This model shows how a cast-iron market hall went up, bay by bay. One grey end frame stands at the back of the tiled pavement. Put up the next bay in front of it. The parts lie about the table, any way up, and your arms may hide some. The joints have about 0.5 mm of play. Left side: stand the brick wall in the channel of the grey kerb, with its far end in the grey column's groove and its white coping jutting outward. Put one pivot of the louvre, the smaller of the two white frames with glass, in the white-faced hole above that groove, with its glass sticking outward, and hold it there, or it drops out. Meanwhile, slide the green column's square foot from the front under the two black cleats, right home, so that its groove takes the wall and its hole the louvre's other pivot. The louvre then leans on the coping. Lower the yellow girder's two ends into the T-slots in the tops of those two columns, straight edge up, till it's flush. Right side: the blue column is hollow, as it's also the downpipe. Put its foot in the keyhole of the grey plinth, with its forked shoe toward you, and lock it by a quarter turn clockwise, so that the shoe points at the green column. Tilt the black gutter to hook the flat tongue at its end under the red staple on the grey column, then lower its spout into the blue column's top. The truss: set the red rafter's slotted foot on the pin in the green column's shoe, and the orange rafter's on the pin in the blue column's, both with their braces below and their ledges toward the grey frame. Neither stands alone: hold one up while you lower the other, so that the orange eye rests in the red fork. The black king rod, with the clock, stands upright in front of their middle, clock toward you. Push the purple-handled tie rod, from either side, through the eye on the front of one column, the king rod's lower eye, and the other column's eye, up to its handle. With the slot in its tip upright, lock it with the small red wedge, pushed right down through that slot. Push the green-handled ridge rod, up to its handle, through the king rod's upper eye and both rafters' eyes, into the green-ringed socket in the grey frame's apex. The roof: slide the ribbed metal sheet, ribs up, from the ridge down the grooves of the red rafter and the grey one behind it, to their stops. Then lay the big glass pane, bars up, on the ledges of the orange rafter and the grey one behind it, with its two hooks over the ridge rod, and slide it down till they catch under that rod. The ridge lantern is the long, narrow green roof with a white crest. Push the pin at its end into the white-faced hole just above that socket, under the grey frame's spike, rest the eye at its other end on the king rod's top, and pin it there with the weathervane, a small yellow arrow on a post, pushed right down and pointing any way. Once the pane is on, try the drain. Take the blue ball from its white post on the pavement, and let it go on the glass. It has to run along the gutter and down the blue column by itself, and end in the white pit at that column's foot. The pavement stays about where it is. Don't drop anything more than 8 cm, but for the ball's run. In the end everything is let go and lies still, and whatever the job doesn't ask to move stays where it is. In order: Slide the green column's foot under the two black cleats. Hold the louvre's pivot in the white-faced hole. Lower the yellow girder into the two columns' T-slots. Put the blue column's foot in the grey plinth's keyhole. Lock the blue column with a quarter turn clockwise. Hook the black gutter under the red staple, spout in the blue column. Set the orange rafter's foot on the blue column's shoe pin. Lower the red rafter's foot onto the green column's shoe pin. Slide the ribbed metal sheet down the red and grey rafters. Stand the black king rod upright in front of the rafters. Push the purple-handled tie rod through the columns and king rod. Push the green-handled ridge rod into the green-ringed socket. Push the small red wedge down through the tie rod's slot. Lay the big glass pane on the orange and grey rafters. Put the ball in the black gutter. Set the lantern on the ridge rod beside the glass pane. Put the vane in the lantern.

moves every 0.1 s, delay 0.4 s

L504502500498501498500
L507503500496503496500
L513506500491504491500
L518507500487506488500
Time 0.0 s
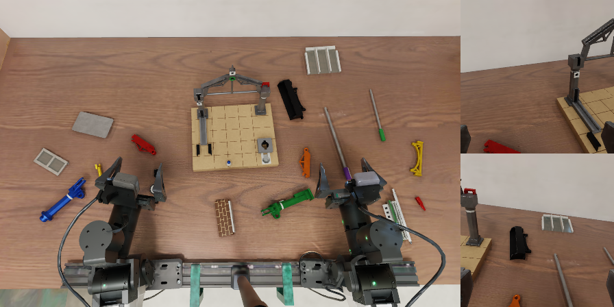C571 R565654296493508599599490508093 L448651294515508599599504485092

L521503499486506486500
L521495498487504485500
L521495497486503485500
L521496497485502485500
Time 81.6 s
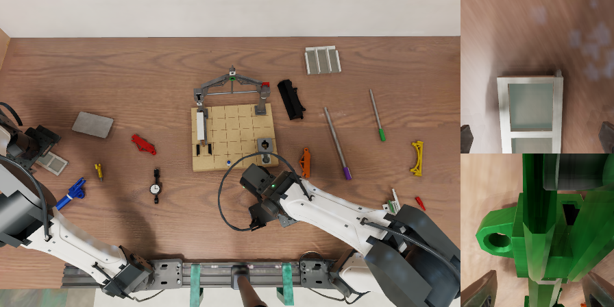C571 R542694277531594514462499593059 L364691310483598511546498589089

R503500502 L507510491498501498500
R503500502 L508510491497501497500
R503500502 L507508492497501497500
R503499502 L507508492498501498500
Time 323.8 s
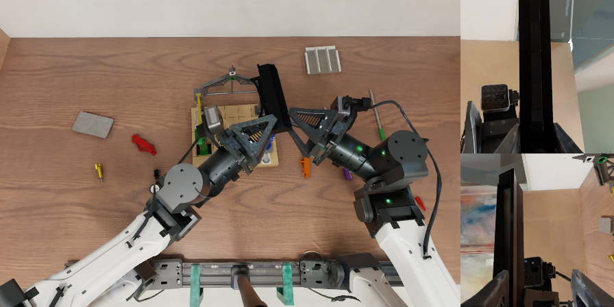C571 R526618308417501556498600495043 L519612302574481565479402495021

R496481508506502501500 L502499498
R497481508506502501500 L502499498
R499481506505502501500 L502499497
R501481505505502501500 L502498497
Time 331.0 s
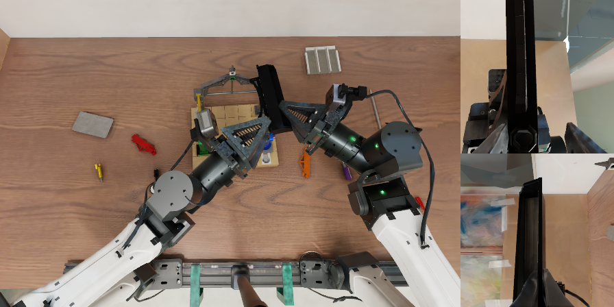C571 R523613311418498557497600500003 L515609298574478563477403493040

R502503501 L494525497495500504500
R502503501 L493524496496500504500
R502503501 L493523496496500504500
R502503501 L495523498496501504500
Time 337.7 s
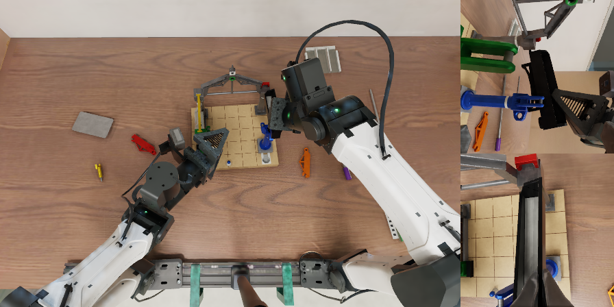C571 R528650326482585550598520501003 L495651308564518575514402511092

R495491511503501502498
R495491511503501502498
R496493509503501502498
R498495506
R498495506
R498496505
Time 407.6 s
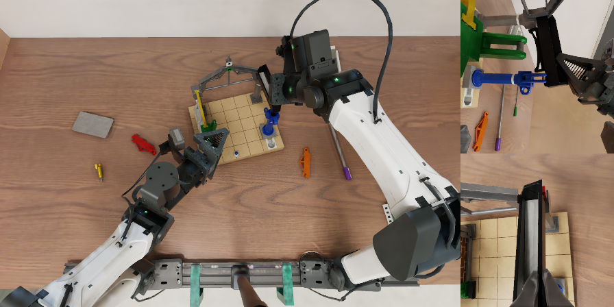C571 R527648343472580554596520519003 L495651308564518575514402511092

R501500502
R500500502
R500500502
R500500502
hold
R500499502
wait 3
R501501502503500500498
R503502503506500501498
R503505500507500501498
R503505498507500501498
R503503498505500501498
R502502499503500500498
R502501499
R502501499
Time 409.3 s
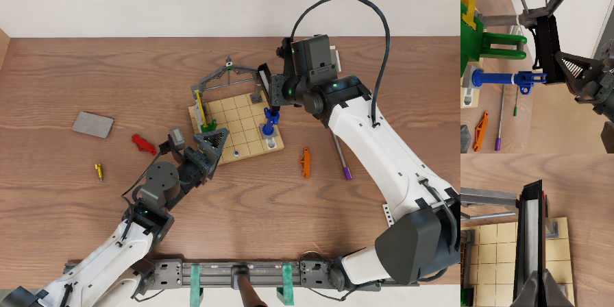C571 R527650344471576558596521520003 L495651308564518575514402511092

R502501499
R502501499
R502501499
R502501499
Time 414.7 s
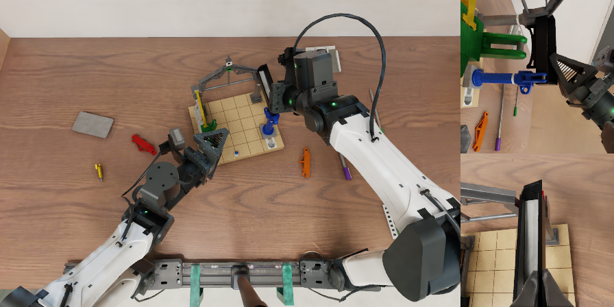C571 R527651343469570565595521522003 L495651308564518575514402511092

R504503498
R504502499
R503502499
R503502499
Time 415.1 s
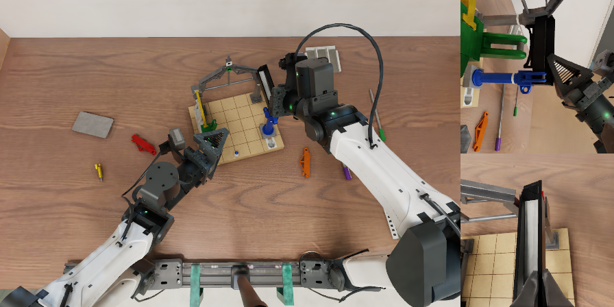C571 R527653343468565569595521524003 L495651308564518575514402511092

R503502499
R503502499
R503502499
R504502499
R503502499
R503502499
R503502499
R504502499
R503502499
R504502499
R504502499
R503502499
R503502499
R504502499
R503502499
R503502499
R504502499
R504502499
R503502499
R503502499
R503502499
R503502499
R503502499
R503502499
R503502499
R504502499
R503502499
R503502499
R504502499
R503502499
R502501499
R501501499500500500498
R501501499500500500532
R501500500501500500532
R502502498500500500519
R502503497
R502504497
R502504497
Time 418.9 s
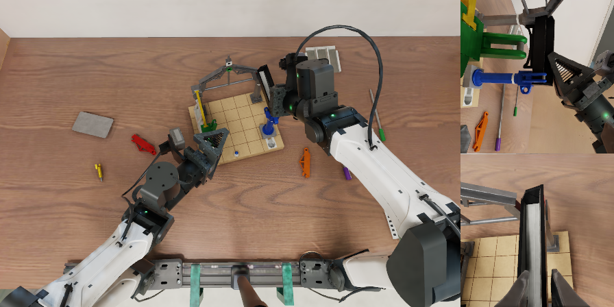C571 R527652344468564570595521524033 L495651308564518575514402511092

R502504497
R502504497
R502504497
R502504497
R502504497
R502504497
R502504497
R502504497
R502504497
R502504497
R502504497
R502502498
R502500499
hold
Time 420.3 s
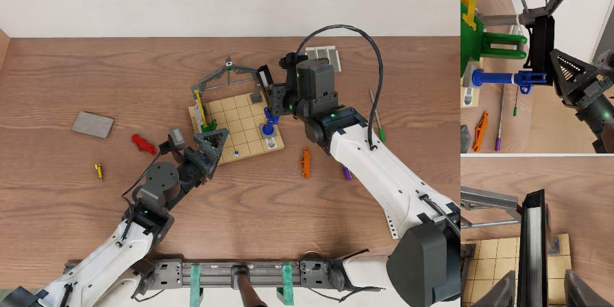C571 R527652344468564570595521524033 L495651308564518575514402511092

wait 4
R502495497 L496499495
R503491496 L492497491
R504481492 L483494481
R505471490 L475495474
R505461490503500501500 L473497470
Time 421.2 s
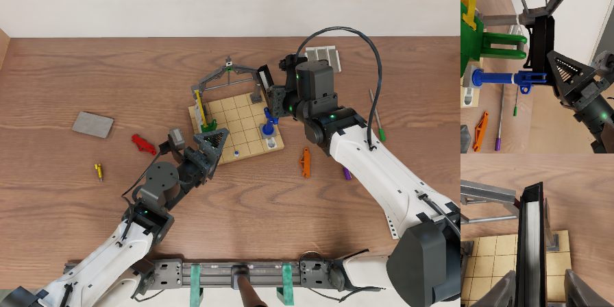C571 R527653343468565569595521524033 L495651308564518575514402511092

R505454492504500501500 L476496470
R505445494508501501513 L479498470500503501500
R506438494512501501513 L481498471500504501500
R505449497512501501506 L489498480502504500500
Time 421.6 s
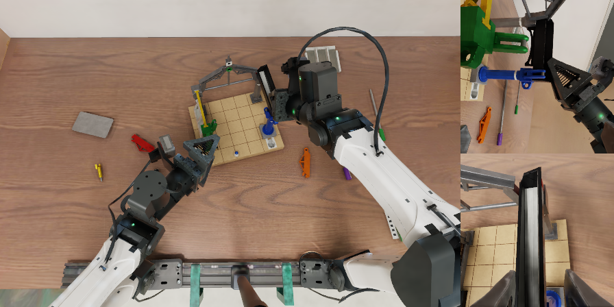C571 R529651337469569566595521523033 L487648301562518576514402512092

R509453492515502500500 L495498486502504500500
R513458486518503498500 L497504488500504501500
R515463484517503498500 L497504490500503501500
R518469481517504497500 L499502494
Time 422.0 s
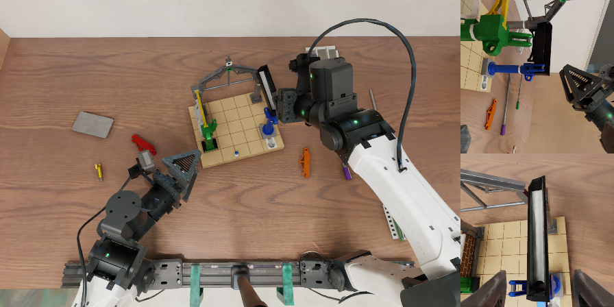C571 R531639333469565569595521523046 L480645292562517577513401511092

R519474479517505496500 L501504496
R518480481515505496500 L501506497
R514484482512507495500 L500506498
R511491482507509495500 L500506498
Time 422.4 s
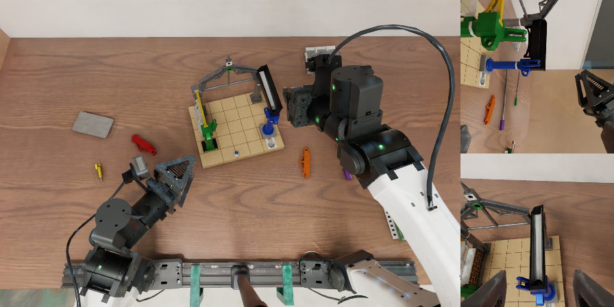C571 R535627328470552580595518524046 L479645290563516576513401510092

R505503486499512492500 L500506498
R502510490492515491500 L500506498
R500511492490518489500 L500506498
R500498495493520488500 L500506498
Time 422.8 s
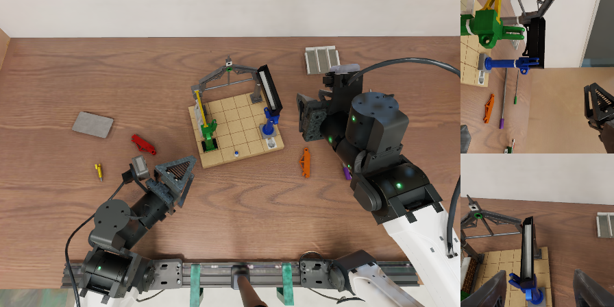C571 R539622320476542587597512521046 L479644289564516575514401510092

R501487494499520487500 L500506499
R501483494503519487500 L500506499
R496495497505514491500 L500506499
R489506502507509496500 L500506499
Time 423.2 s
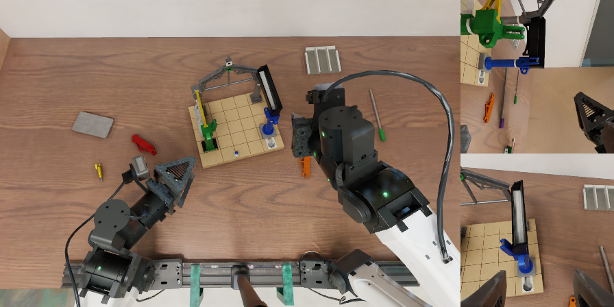C571 R538632313493560580599497511046 L479645289564516575514401510092

R491507503506506499500 L500506499
R490520501504502501500 L500506499
R488528500503499502500 L500504499
R484536497501496503500 L500502499
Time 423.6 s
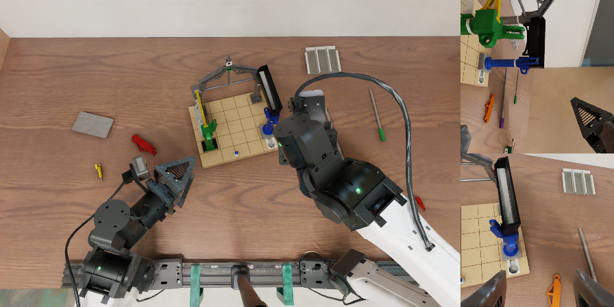C571 R535633310508560579599485501046 L479645289564516575514401510092

R484537493501495503500
R484537490500494504500
R484538488500493504500
R488523492500495504500
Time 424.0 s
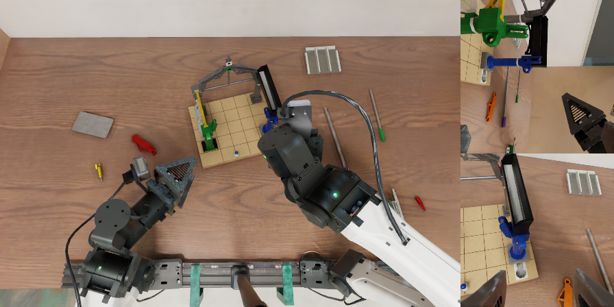C571 R531642310507558581599486502046 L479646289564517575514402510092

R489523490500494504500
R488526488500494506500
R488535483499492505500
R491525488499494504500
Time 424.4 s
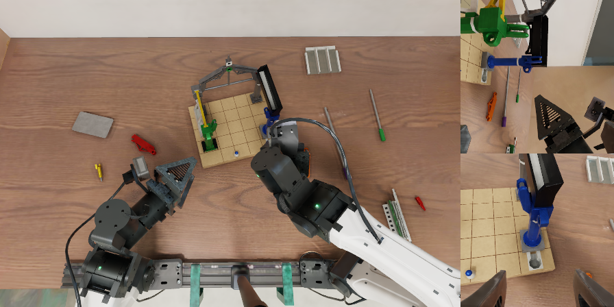C571 R528656307501559581599488508046 L479646289564517575514402510092

R492523487499494504500
R492525485500493505500
R493532480500492505500
R494531490501492505500
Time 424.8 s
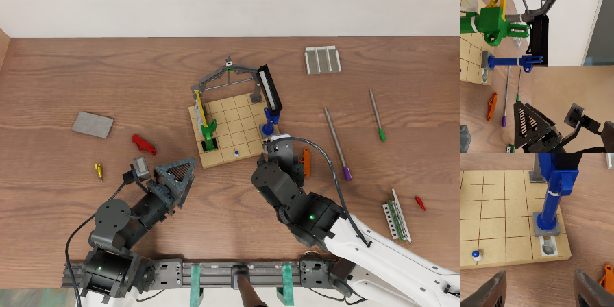C571 R526666303494559580599492514046 L479646289564517575514402510092

R494526501502493506500
R496518519504495505500
R500515531505496502500
R500509523503496500500
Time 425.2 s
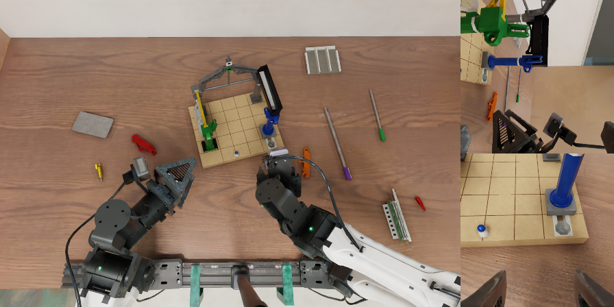C571 R524675298484557581598498520046 L479646289564517575514402510092

R503508522504495498500
R504503526507496500500
R505504523506497499500
R506507518505496497500
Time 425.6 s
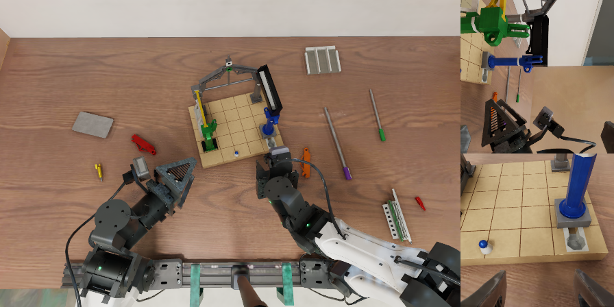C571 R524679306478550584597505522046 L479646289564517575514402510092

R506503516506497497500
R507504515505497497500
R506504512504497497500
R505503511504497498500
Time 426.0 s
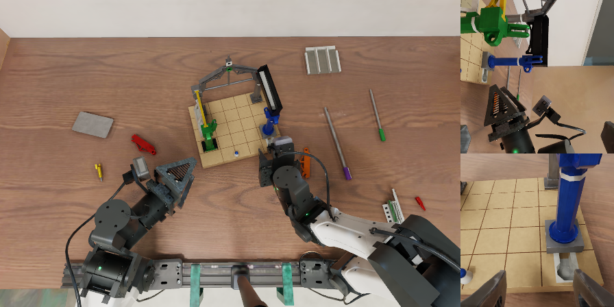C571 R526678314477541588597505523046 L479646289564517575514402510092

R502503507502498498500
R503504506502498498500
R504502507503499498500
R505502508503499498500
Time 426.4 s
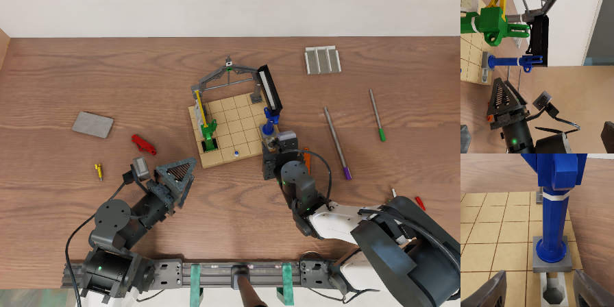C571 R528677319476535590597503524046 L479646289564517575514402510092

R505503507503499498500
R504502505
R502504503
R501503502
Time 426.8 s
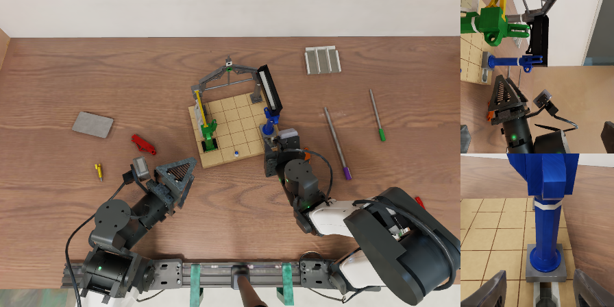C571 R529678321476533591597502525046 L479646289564517575514402510092

R500502502
R501501502
R501501502
R501501502
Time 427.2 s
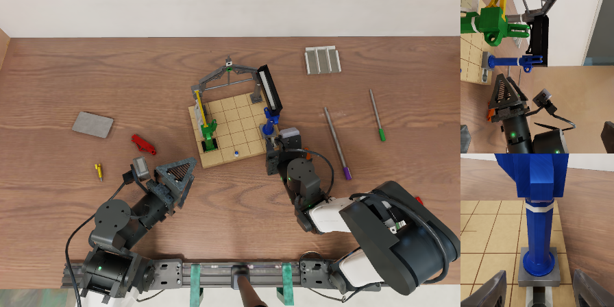C571 R530678322476532592597501525046 L479646289564517575514402510092

R501501502
R501501502
hold
hold
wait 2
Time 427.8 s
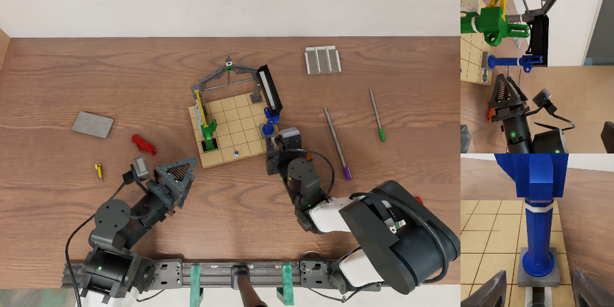C571 R530678322476531592597501525046 L479646289564517575514402510092

hold
R498501507
R496503513
R495501513
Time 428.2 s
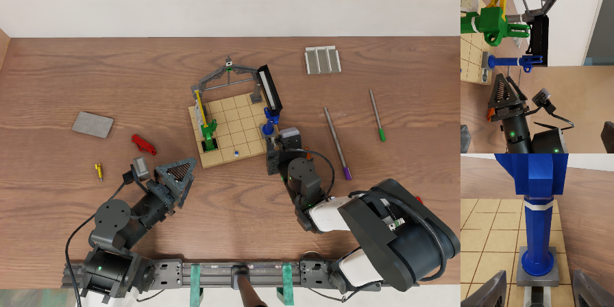C571 R530678322476532592597500526046 L479646289564517575514402510092

R493496517502499501500
R493494518503499502500
R493495518503499502500
R493495513502499502500
R493495512
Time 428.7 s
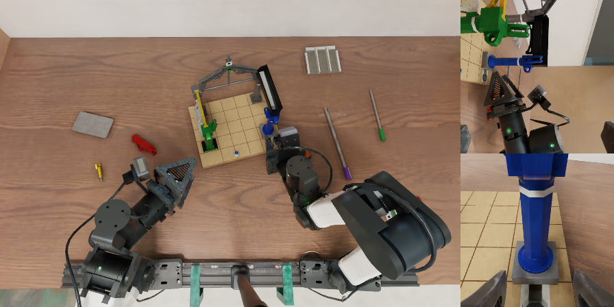C571 R530681324476534591597500526046 L479646289564517575514402510092

R493495513
R494496514
R495496514
R495496513
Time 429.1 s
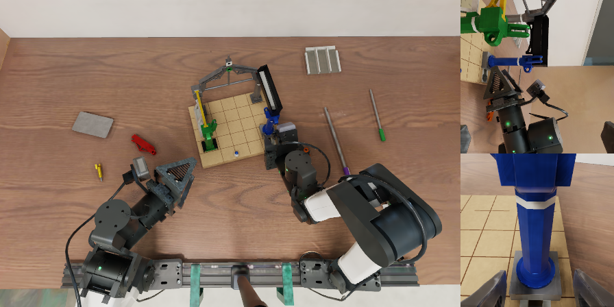C571 R529682327475533591596500526046 L479646289564517575514402510092

R495496510
R496495507
R496494506
R496494506
